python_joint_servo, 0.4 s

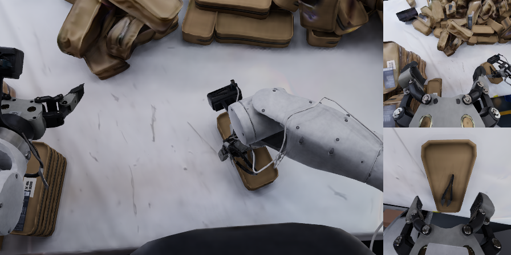R joints -23 -57 3 -88 -16 39 74, 386 -128 52, 0 1 -100, 33 -94 -1, 120. L joints 69 -54 -85 -136 56 23 -81, 453 232 364, 80 -15 -58, -17 -98 2, 120. Camera 183 13 1051, 25 -2 -97, -9 -100 0
right.servo_j([-0.395, -1.003, 0.058, -1.530, -0.287, 0.676, 1.289])
right.gripper.move(0.120)
left.servo_j([1.209, -0.945, -1.477, -2.372, 0.971, 0.398, -1.408])
left.gripper.move(0.120)

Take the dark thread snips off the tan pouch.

right.servo_j([-0.394, -1.015, 0.023, -1.496, -0.264, 0.665, 1.248])
